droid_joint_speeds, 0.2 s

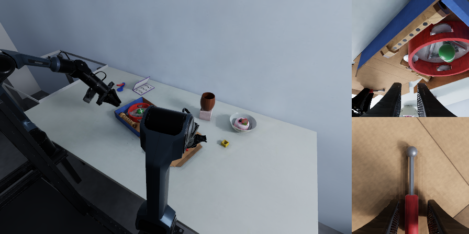R joints 12 105 -49 17 18 -41, 352 -204 18, 35 16 -92, 61 -79 10, 26. L joints -5 91 -53 -46 45 -91, 328 174 128, 26 -53 -81, 89 45 0, 16. Camera -109 -429 657, 63 39 -67, 52 -85 0

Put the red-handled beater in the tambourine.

[0.00, 0.01, -0.02, -0.02, 0.01, 0.04, 1.00, 0.08, -0.04, 0.04, 0.00, 0.00, 0.01, 0.84]
